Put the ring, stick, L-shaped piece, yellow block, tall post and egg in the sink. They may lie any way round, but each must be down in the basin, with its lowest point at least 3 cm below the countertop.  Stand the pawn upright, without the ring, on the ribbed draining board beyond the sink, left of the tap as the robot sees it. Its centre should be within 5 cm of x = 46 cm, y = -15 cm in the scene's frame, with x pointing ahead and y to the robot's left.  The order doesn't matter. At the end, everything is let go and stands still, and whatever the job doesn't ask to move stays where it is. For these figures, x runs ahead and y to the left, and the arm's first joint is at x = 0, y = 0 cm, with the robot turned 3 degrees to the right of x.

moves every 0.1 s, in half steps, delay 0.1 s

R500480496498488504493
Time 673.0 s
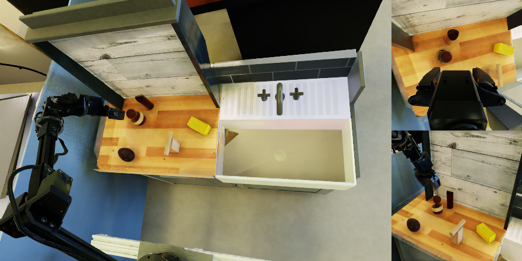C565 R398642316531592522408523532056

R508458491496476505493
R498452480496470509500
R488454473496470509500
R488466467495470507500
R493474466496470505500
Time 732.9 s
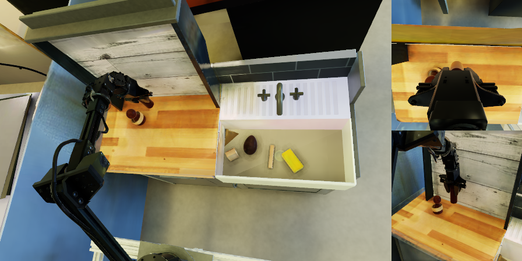C565 R413652329502598520400501505026

R560474467503500503490
R562482466501498503490
R565484465
R563488464502500501490
R562490466
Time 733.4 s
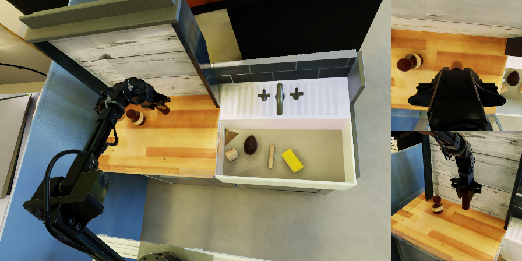C565 R428648320501598520400501501026

R565494465504500502490
R563496464504498502490
R565498465504500502490
R566502463502500501490
R563502464502500501490
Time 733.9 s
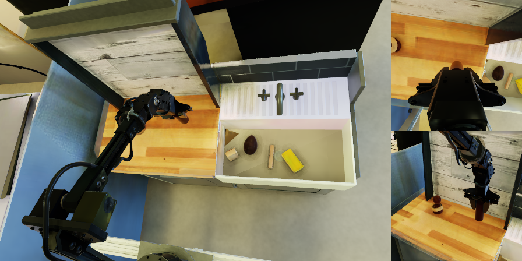C565 R443649312500598521400501495026

R565504465502500501490
R566510463502500501490
R563510464502502501490
R561516463501502503490
R560524462499500502490
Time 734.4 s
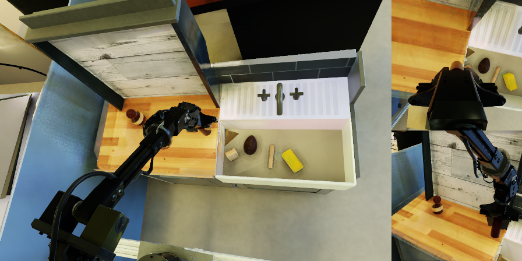C565 R457652303498598521401501489026

R560530461497502501490
R562530461499502502490
R560536461498500504490
R558534462
R556540465500502500490
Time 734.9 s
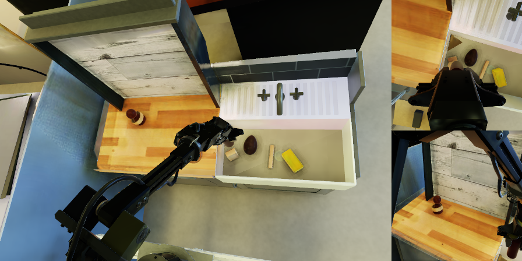C565 R472658295497598521401501484026

R555546467
R549544471499502502490
R541552474
R537558479502502501490
R530558480
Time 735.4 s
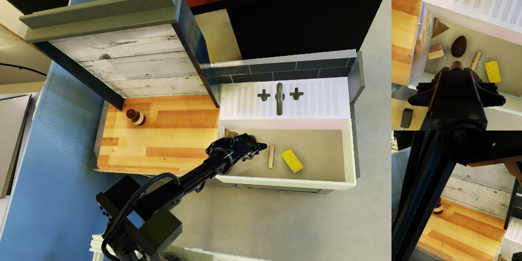C565 R483670288497598521402501481026

R517538486
R511530496
R506530502
R502534501
R503528499
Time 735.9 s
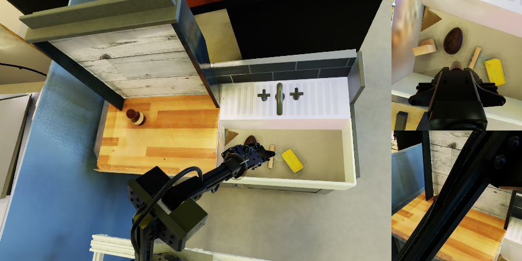C565 R486679286497598521402500482026

R503522499
R504516502
R504516502
R504516502
R502516501
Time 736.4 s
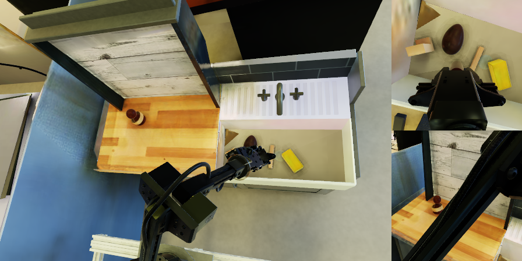C565 R486684286496598521402500482026

R502512501
R504506502500502500514
R503500503501502498514
R501500503501500498511
hold
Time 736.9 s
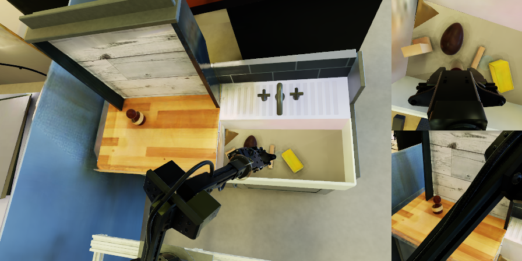C565 R487686286496598521402500482038

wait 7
R500474500
R499446497499502502500
R494422504504496500500
R490410509511488500500
R469404517517480501518
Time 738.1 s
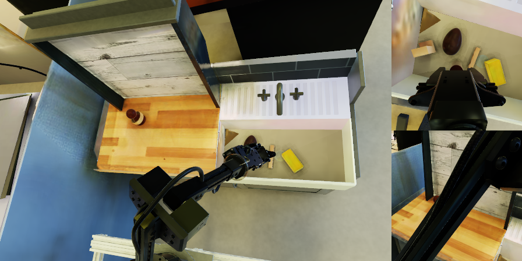C565 R486677287496597523402500482039

R450404526519476502518
R436408532520476504509
R428414532521474507500
R417422536521472507500
R415426535521472507500
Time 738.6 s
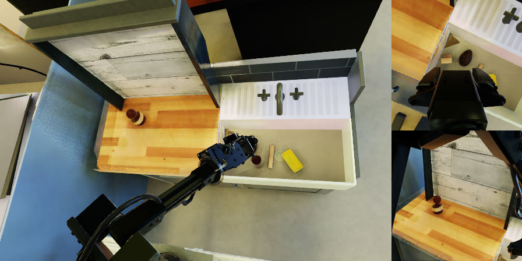C565 R475656291487592536406501465055

R411434536522472509500
R409440535521470511500
R416450534518472510500
R423456532517476507500
R434464528515478506500
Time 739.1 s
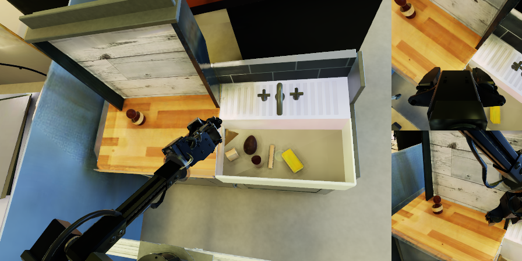C565 R457642299472584547415502447055

R432468527514478508500
R427470528515478511500
R433472524513478510500
R429482524511478511500
R423488528510478513500
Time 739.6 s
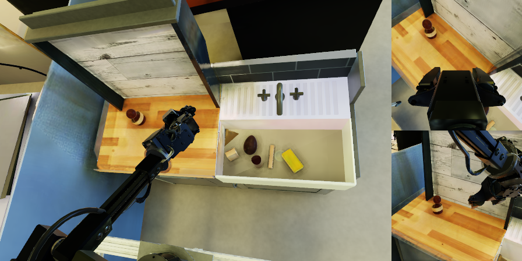C565 R442636305459576550424502435055

R427492523508478512500
R425498522508478512500
R422500525508478512500
R423500523508478512500
R423508523508478512500
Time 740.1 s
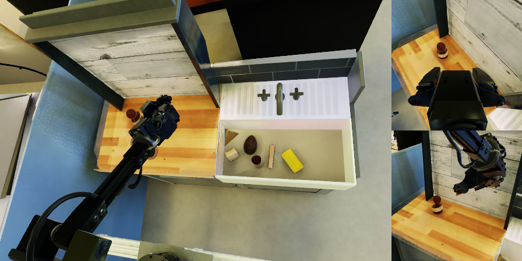C565 R427634312445567550435502424055

R422514525507478514500
R423518522505480513500
R427530519505480513500
R432540517505480513500
R440544513502482510500
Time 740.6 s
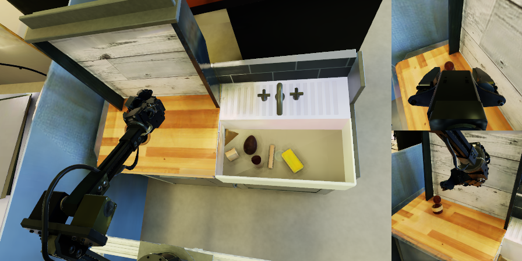C565 R412638319431557545446502416055

R457528508501488507500
R468526504501492507500
R474526504501492507500
R478528501500492504500
R478524501500494504500
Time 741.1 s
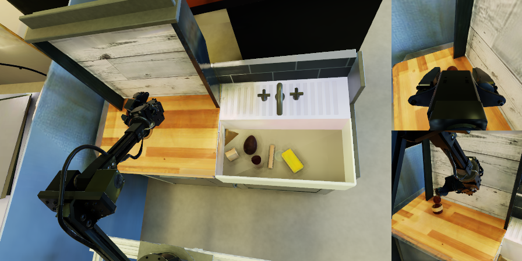C565 R405646321426553541452502412055

R480518500500494504500
R480514500501494503500
R484510502503496503500
R484510502502496505500
R482512501500494504500
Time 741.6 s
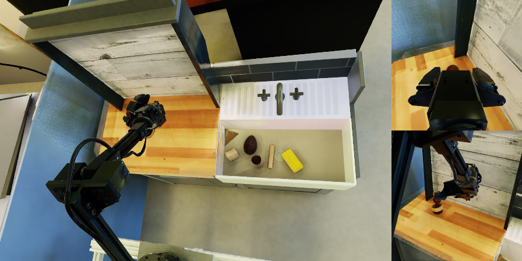C565 R403650322424551540454502411055

R485510500501494503500
R487504499
R487500499
R487496499
R489496500
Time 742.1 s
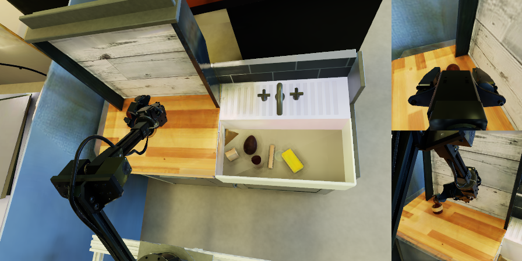C565 R402652322423551539456501410055

R489498500
R489496500
R492498499
R494500498
hold
hold
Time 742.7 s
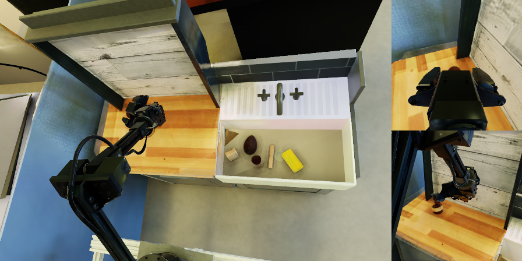C565 R401652322422550538457502410055

hold
R497518501
R496536500
R494544498
R497544497
R496540498
R497538501
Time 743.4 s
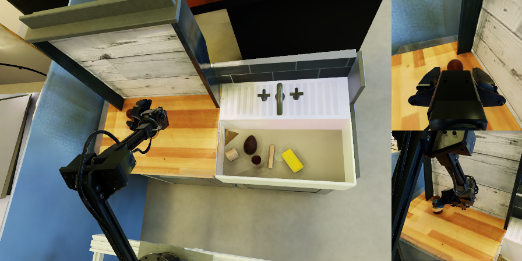C565 R400660322422550538457502410055

R492536503
R491530505
R493520501
R493516501
R491514505
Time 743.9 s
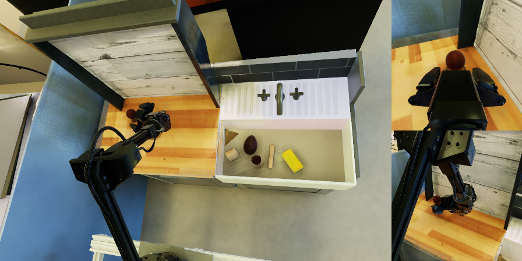C565 R399666323422549538457501410055

R489514504
R493510501
R492510503
R491510505
R489512504
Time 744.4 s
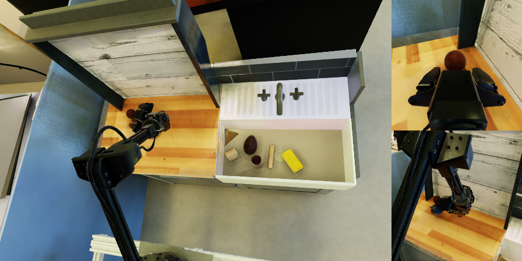C565 R396668323421549537458501409055

R493508501
R497504501
R501502503499502497460
R503502503499502497460
R502502501501502498460
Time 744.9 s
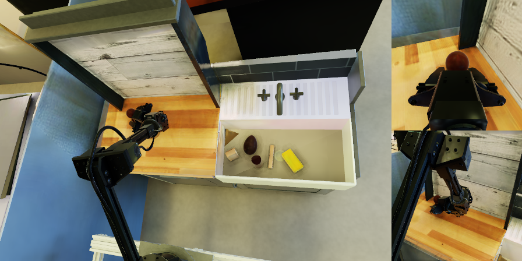C565 R395670324421549537458501409041

R502500501501500498461
R500502500498500499461
R501502498498500499461
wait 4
R501486498
R503472497
R508462501500502500490
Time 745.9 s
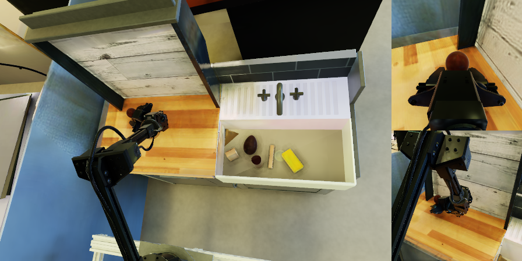C565 R395669324422549538457500410040

R515456504503502499490
R515454504
R511454500
R506452501
R504450500
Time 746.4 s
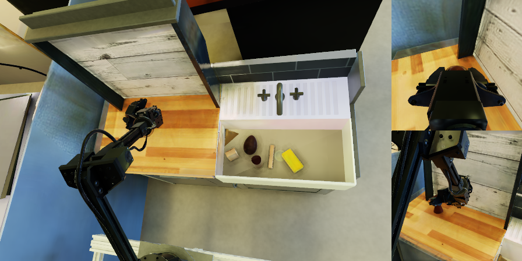C565 R395660324422549538457500410040

R504450500
R506450501
R506468501
R504484500
R503496497
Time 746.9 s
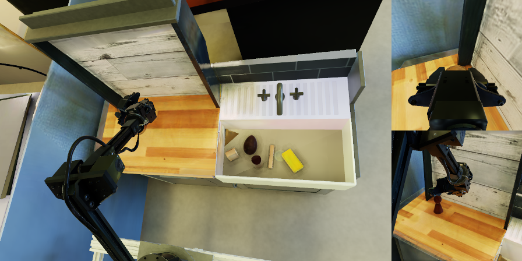C565 R395650324421549538457501410040

R505498498
R504496500
R505498498
R503498499
hold
R504498502
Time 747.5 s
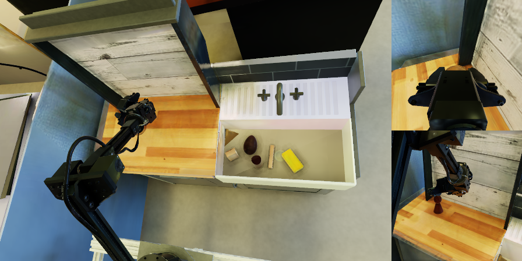C565 R395650324422549538457501410040

R504498502
hold
R505482498
R509466495499500502490
R521460492
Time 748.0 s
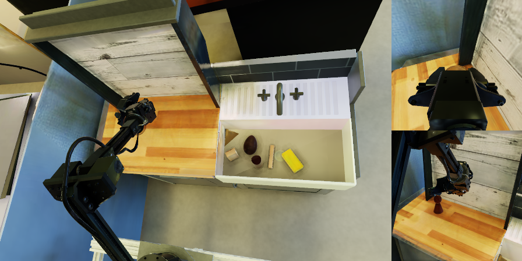C565 R396649323422550537457501410040

R533462488
R553472479498508499490
R567476476499514497490
R567476476500516496490
R569484475500516496490
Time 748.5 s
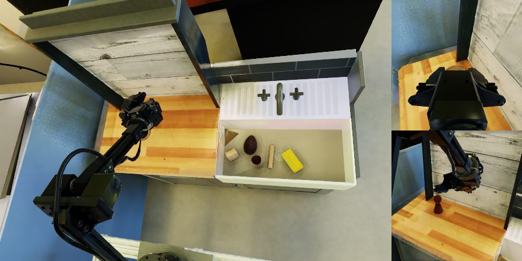C565 R406642319425551541452500412040

R571490476501516494490
R576496474499518491490
R578496475499520491490
R576500474498520495490
R576502474496520494490
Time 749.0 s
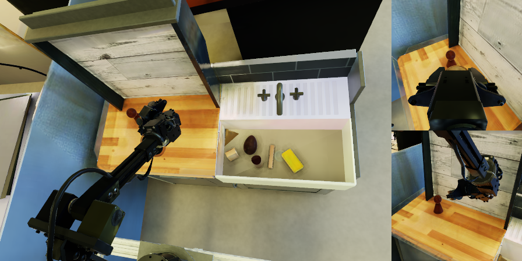C565 R423640312433555549441501419040

R577506477496522494490
R577506477496524494490
R578510475494522493490
R579510477496524494490
R579512477496524494490
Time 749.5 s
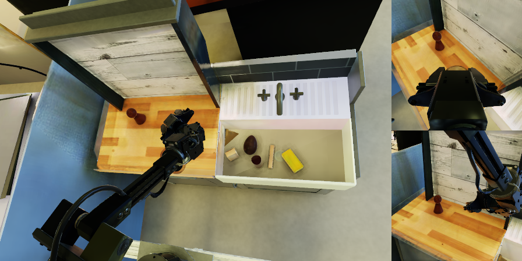C565 R440642306445561557429501430040

R578514475494524493490
R577518477493524495490
R576522480492524499490
R578524481490526498490
R551520487494518499490
